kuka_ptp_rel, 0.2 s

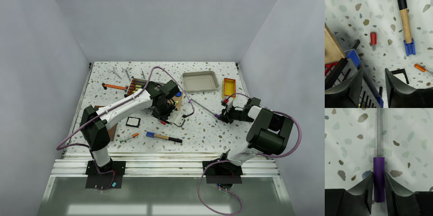R joints -29 94 45 -30 -50 -75, 293 -343 25, 47 60 -65, 78 -62 -2, 18. L joints -51 105 95 -68 11 70, 240 12 147, -1 -26 -97, -85 51 -13, 35. Camera -113 11 860, 49 0 -87, 0 -100 0

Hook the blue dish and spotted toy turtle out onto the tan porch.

R: PTP_REL {A1 -0.13, A2 0.06, A3 0.01, A4 -0.18, A5 -0.22, A6 -0.14}
R: GRIP(0.0)
L: PTP_REL {A1 -3.66, A2 3.99, A3 -0.76, A4 1.64, A5 -7.13, A6 -1.31}
L: GRIP(33.6)
